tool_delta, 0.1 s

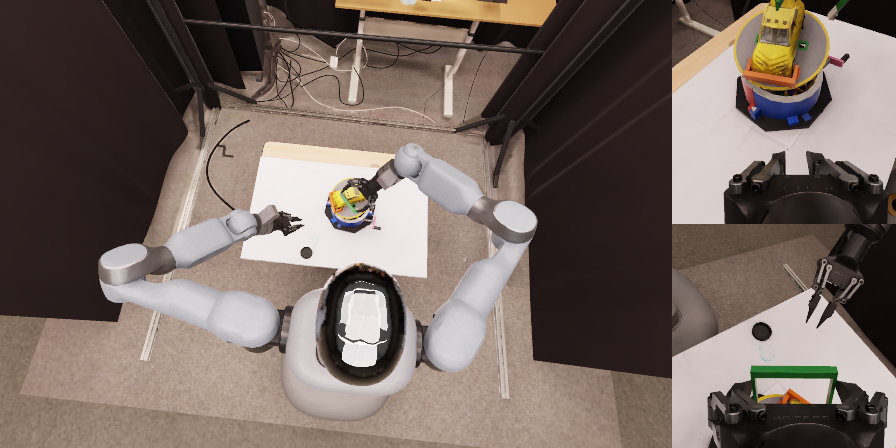R 62 1142 460, -61 77 -17, -63 -35 69, 88. L -119 1239 414, 57 77 28, 44 0 -90, 23. Camera 1400, 1 95 31, 100 -1 0

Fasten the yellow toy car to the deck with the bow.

R484528502495509517484 L500500500500500500501
